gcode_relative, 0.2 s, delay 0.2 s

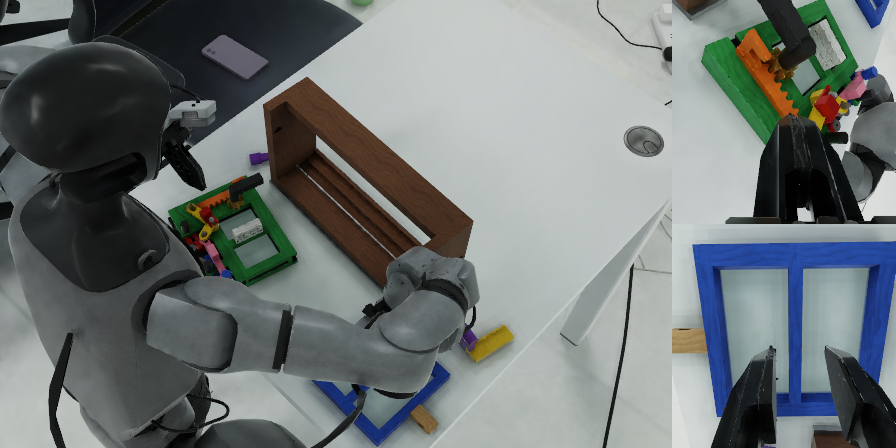R 196 -208 41, -27 2 -96, 5 100 1, 31. L 215 169 58, 2 -78 -63, -71 -46 54, 0. Camera -168 -475 1054, 40 38 -84, 69 -72 0

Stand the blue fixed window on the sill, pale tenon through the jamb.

T1 G91 G1 X-0.9 Y-0.1 Z-4.2 A0.0 B0.0 C0.0 S32.1
